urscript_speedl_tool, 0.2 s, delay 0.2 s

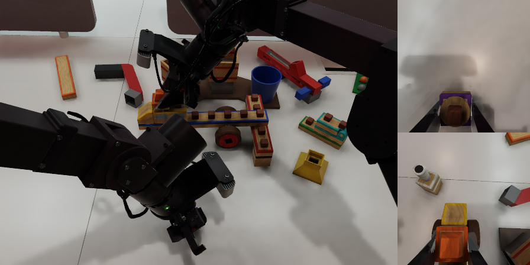R -55 422 473, -60 80 -3, -4 0 100, 31. L -3 519 280, 36 92 17, 43 0 -90, 31. Camera 533, 2 74 68, 100 -2 0

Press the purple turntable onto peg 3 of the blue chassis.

speedl(in_tool([0.004, -0.003, 0.003, -0.01, 0.02, -0.01]), a=5) # right
rq_move(255) # right
speedl(in_tool([0.000, 0.000, 0.000, 0.00, 0.00, 0.00]), a=5) # left
rq_move(255) # left
